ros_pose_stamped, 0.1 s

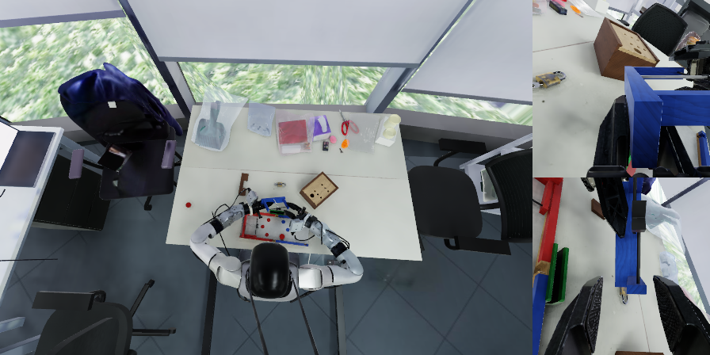R 274 -75 114, 55 78 -29, 61 -14 78, 41. L 300 2 99, 35 -93 -14, -80 -37 47, 10. Camera 70 26 1122, 32 0 -95, 5 -100 1
right_pose: {position: {x: 0.2740, y: -0.0746, z: 0.1143}, orientation: {x: -0.463, y: -0.657, z: -0.595, w: 0.001}}
right_gripper: {position: 0.0413}
left_pose: {position: {x: 0.3002, y: 0.0019, z: 0.0986}, orientation: {x: 0.708, y: -0.262, z: 0.430, w: 0.494}}
left_gripper: {position: 0.0099}

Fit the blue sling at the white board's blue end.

right_pose: {position: {x: 0.2749, y: -0.0765, z: 0.1394}, orientation: {x: -0.427, y: -0.658, z: -0.619, w: -0.045}}
right_gripper: {position: 0.0327}
left_pose: {position: {x: 0.2934, y: 0.0264, z: 0.1007}, orientation: {x: 0.684, y: -0.252, z: 0.406, w: 0.551}}
left_gripper: {position: 0.0000}
